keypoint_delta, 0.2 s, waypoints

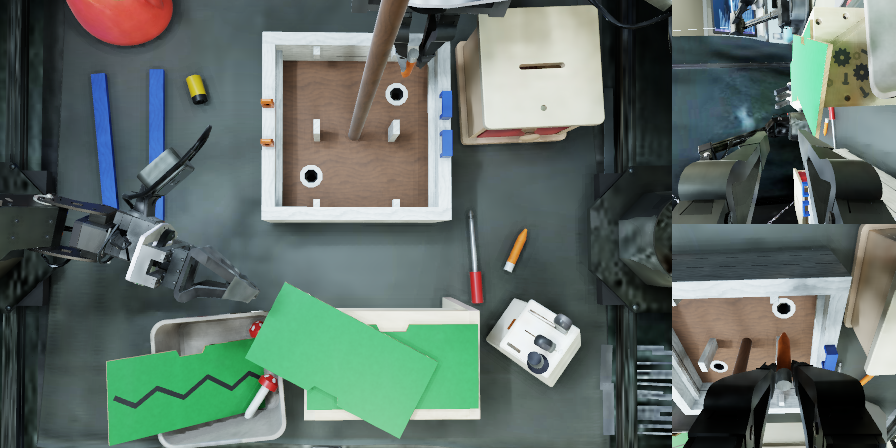R 101 544 203, -1 94 -34, 100 0 -3, 11. L -79 527 -55, 95 9 -30, -8 100 3, 25. Camera 701, 3 100 3, 100 -3 0

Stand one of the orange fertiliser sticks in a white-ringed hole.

R501518497510500501488500502 L500500501500495498500504498
